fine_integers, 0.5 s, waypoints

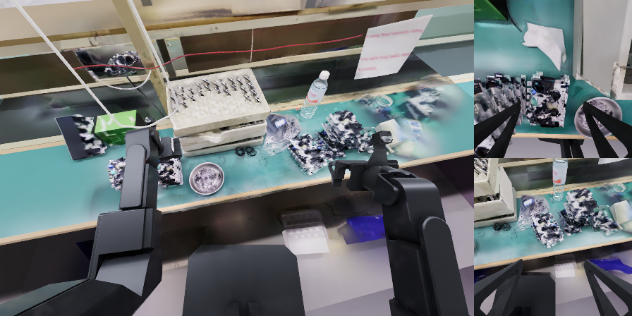R 445 -283 209, 70 1 -71, 0 -100 -1, 99. L 544 288 97, 25 6 -97, 24 -97 1, 99. Base. Camera 219 24 647, 50 1 -87, 0 -100 -1
44485,-28276,20871,-28980,43,-11937,9910,54430,28797,9666,-30680,-3799,-4030,9915,0,0,0

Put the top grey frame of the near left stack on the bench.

44504,-28264,20883,-28982,39,-11937,9910,54954,29480,6345,-30715,-3961,-3884,9922,-13,-2,2
